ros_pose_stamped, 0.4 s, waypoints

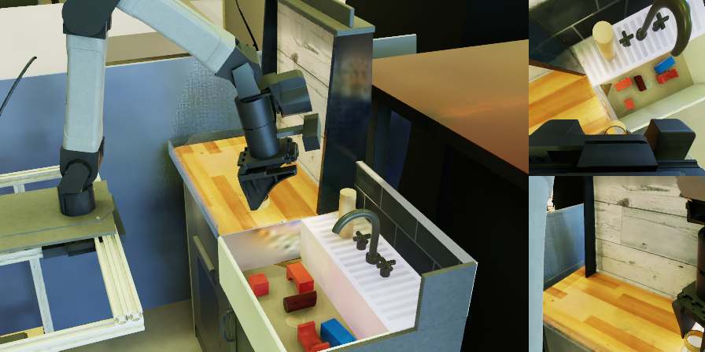R 299 -90 170, 22 -9 -97, -44 -90 -1, 36. Camera -40 -1031 761, 31 82 -48, 93 -36 0
pose: {position: {x: 0.2989, y: -0.0898, z: 0.1704}, orientation: {x: 0.967, y: -0.225, z: 0.119, w: 0.021}}
gripper: {position: 0.0361}

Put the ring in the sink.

pose: {position: {x: 0.2924, y: -0.2145, z: 0.1360}, orientation: {x: 0.872, y: -0.480, z: 0.082, w: 0.043}}
gripper: {position: 0.0000}
